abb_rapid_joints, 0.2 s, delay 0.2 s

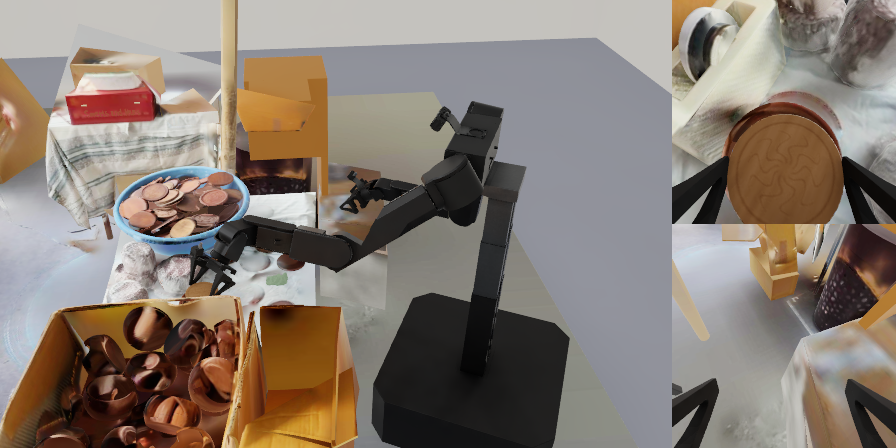R joints -5 9 -1 -85 0 -1 34, 603 -285 -116, 83 -12 -54, -4 -99 15, 99. L joints 56 -28 -16 42 16 57 -58, 698 580 77, 26 67 -70, 93 -38 -1, 87. Torso joints 140. Base. Camera -151 1713 1229, 31 -77 -56, -93 -37 0
T_ROB_R: MoveAbsJ [-5.2,8.8,-0.8,-85.3,-0.2,-0.8,34.2], vmax, fine, tool0;
T_ROB_R: g_MoveTo 99.3;
T_ROB_L: MoveAbsJ [56.0,-27.6,-15.7,42.2,16.5,56.5,-57.9], vmax, fine, tool0;
T_ROB_L: g_MoveTo 87.0;
Set_torso [140.0];
Set_base [0.0,0.0,0.0];

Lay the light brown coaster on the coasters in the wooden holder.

T_ROB_L: MoveAbsJ [56.8,-26.9,-14.6,38.7,17.1,56.8,-55.8], vmax, fine, tool0;
T_ROB_L: g_MoveTo 76.6;
